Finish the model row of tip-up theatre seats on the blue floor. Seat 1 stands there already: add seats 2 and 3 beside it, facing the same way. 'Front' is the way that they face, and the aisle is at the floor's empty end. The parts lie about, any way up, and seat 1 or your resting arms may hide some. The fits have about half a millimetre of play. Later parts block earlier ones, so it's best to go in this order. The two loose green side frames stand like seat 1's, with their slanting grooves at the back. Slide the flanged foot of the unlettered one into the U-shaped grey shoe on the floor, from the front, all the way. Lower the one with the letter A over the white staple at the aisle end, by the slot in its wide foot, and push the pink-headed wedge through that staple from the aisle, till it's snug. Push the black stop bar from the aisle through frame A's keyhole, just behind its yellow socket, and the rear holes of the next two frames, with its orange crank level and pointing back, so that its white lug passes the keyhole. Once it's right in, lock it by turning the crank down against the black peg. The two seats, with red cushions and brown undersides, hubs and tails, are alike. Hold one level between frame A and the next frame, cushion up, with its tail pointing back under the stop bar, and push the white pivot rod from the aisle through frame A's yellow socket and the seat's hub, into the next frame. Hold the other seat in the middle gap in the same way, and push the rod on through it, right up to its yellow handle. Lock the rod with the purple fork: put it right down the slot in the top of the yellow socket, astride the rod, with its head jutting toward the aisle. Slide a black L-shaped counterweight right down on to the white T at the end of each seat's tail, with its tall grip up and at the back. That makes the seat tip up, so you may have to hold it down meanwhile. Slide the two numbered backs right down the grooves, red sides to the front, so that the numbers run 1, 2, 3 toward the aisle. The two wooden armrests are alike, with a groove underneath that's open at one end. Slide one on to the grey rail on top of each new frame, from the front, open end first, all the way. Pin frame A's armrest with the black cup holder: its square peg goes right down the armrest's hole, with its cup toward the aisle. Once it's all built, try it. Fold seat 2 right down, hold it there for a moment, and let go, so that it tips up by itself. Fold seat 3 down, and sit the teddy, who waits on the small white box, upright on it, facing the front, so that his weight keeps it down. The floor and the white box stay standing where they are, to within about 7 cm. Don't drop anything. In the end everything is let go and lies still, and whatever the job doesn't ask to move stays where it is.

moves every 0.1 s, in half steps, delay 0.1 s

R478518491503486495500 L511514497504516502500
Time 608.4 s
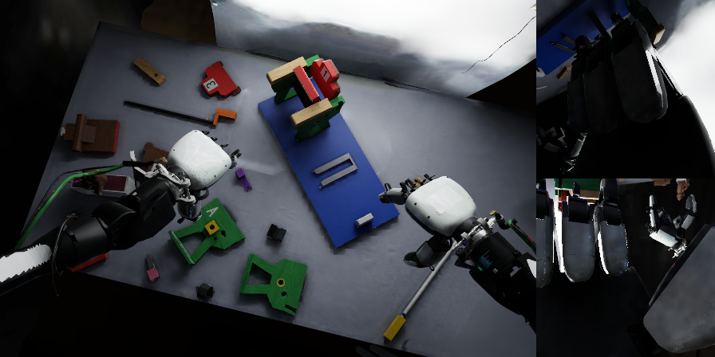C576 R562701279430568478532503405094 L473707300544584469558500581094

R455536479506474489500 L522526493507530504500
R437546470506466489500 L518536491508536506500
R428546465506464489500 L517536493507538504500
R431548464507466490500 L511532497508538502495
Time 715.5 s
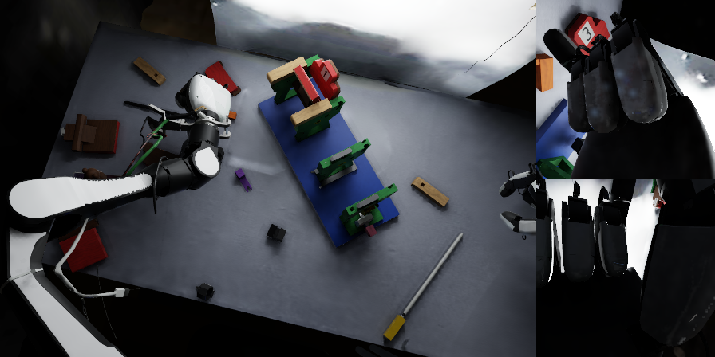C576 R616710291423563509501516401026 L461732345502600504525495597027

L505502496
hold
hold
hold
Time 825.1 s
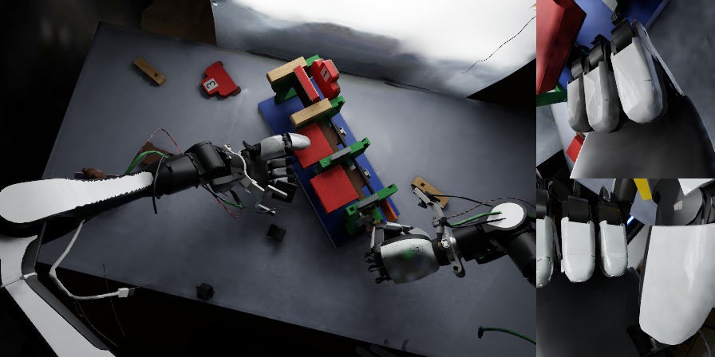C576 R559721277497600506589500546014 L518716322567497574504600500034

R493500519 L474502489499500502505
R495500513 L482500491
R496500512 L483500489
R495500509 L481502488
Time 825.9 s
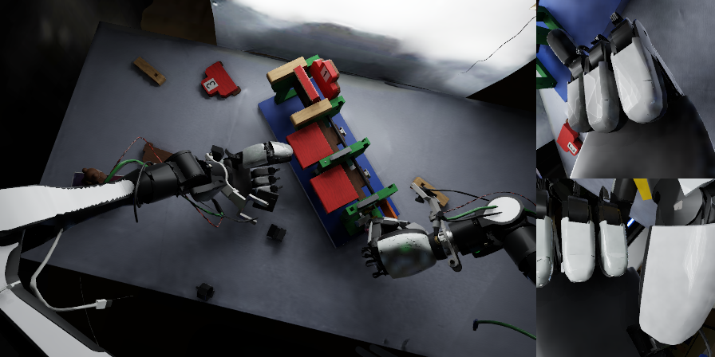C576 R558721279497600506589500546014 L510717318567498574503600500034

R497500505 L489502494
L496502495
hold
hold
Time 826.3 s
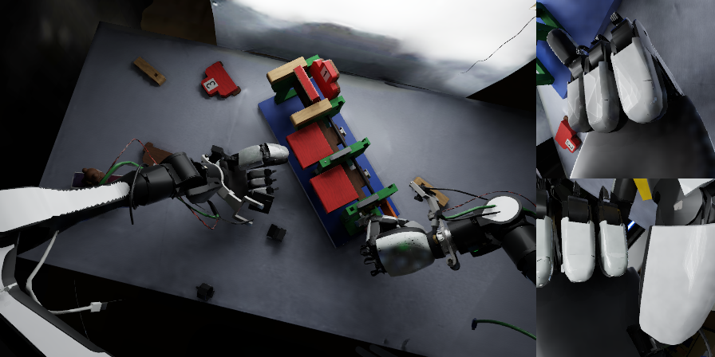C576 R557721280496600507589500545014 L509717318567498574503600500034

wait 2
R501500498498500499517
R503500499498500499517
R503500499500500500514
R503504490498496499508
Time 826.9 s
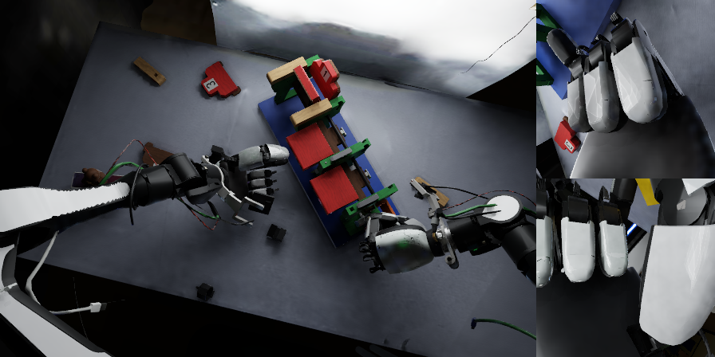C576 R557720281496600508590500543019 L509717317567498574503600500034

R504504488496496498506
R502502492496498498505
R500502496
hold
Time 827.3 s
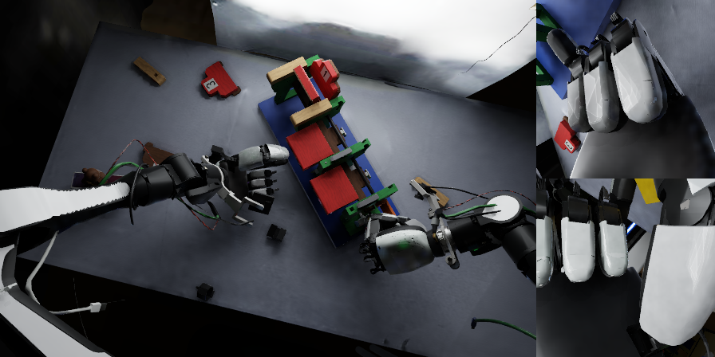C576 R557721281496600508590500544022 L509717317567498574503600500034

R507500481
R517500464
R525500452
R526498455
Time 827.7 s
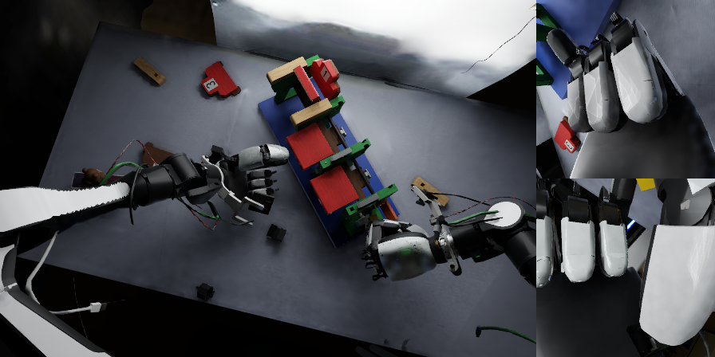C576 R558721277496600508589500545022 L509717317567498574503600500034

R517498471
R509498487500502500476
R504498497500502500476
R503500499500500500487
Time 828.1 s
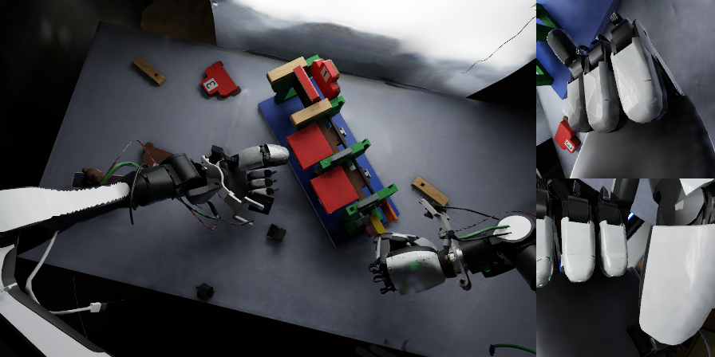C576 R561721272496600507589500545008 L509717317567498574503600500034

hold
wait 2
R495500509
R492500516
R493498514
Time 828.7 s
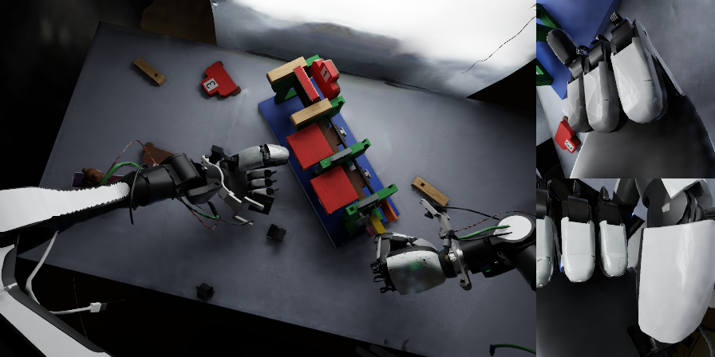C576 R561721272497600507589500545000 L509717317567498574503600500034

R491500513
R490500515
R489500512
R487498516
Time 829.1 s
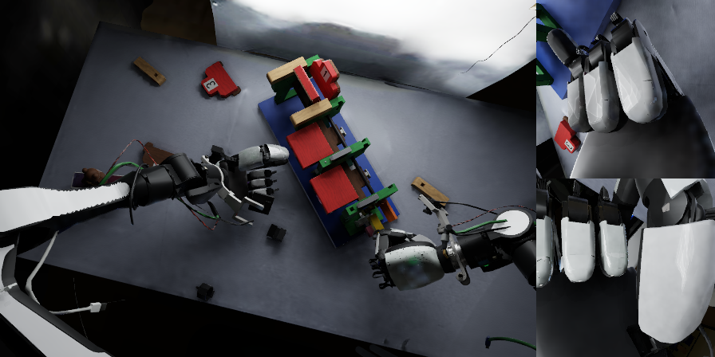C576 R561721274497600506589500545000 L509717317567498574503600500034

R485498519
R485498519
R484498523
R481498524
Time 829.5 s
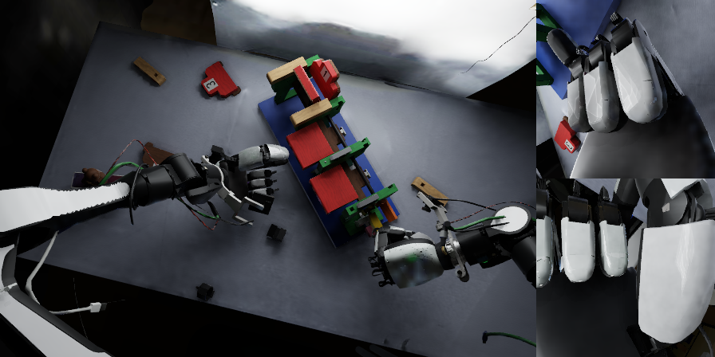C576 R561721274498600505589500546000 L509717317567498574503600500034

R482498522
R482498522505502503500
R483498520505502503500
R483498520505502503500
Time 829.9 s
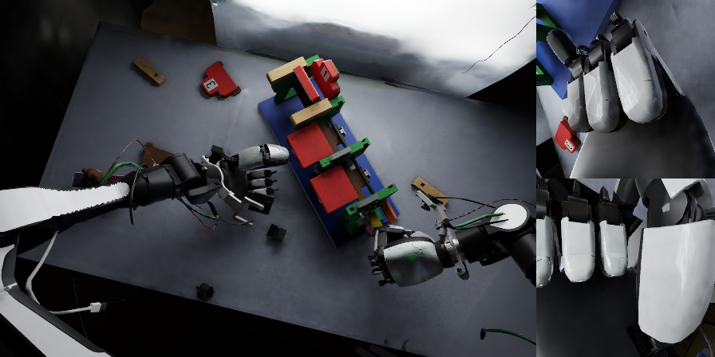C576 R561721275498600504589500546000 L509717317567498574503600500034

R483498520506502505500
R483498520506502505500
R484498519505504503500
R484498519505504503500
